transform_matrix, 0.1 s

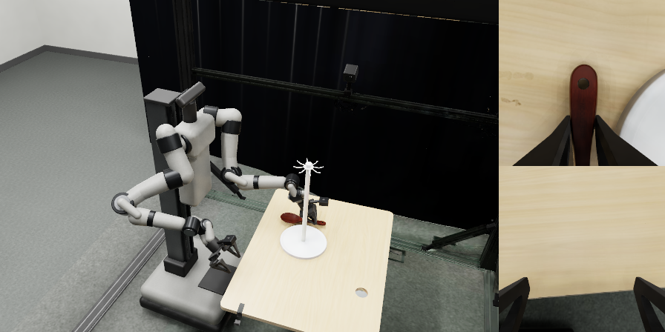R 357 -285 62, 76 0 -65, 0 -100 -1, 89. L 579 141 23, 49 10 -87, 22 -97 1, 20. Base. Camera 920 -1408 1402, -33 76 -56, 92 40 0
right matrix: 0.645 -0.002 0.764 0.357 -0.010 -1.000 0.005 -0.285 0.764 -0.011 -0.645 0.062; gripper: 0.089
left matrix: 0.843 0.224 0.489 0.579 0.200 -0.975 0.100 0.141 0.499 0.013 -0.867 0.023; gripper: 0.020
base: 0.000 0.000 0.000

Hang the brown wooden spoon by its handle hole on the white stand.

right matrix: 0.645 -0.003 0.764 0.357 -0.010 -1.000 0.005 -0.285 0.764 -0.011 -0.645 0.062
left matrix: 0.801 0.149 0.580 0.585 0.158 -0.987 0.036 0.141 0.577 0.062 -0.814 0.074; gripper: 0.000
